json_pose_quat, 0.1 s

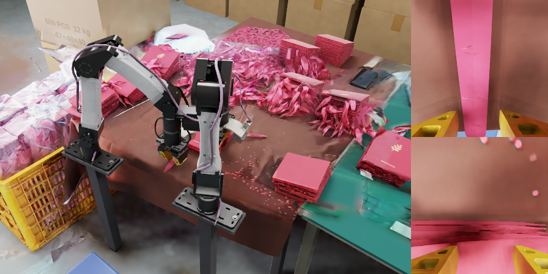R 256 -129 43, 1 -1 -100, -100 -3 -1, 43. L 116 -28 21, -1 1 -100, -4 -100 -1, 32. Camera -664 -614 932, 66 39 -64, 50 -86 -1
{"right": {"position": [0.256, -0.129, 0.043], "rotation": [0.001, 0.718, -0.696, 0.007], "gripper": 0.043}, "left": {"position": [0.116, -0.028, 0.021], "rotation": [0.006, -1.000, 0.017, 0.006], "gripper": 0.032}}

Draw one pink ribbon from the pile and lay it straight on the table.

{"right": {"position": [0.267, -0.126, 0.036], "rotation": [-0.028, 0.717, -0.696, 0.025], "gripper": 0.042}, "left": {"position": [0.116, -0.027, 0.006], "rotation": [0.001, -1.000, 0.025, 0.003], "gripper": 0.030}}
